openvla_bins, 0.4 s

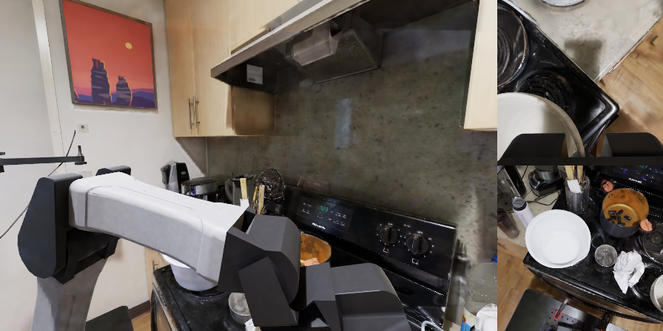R 66 320 248, 37 89 26, -13 33 -94, 6. Camera 530, -1 -99 -14

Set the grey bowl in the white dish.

128 129 128 129 128 128 0
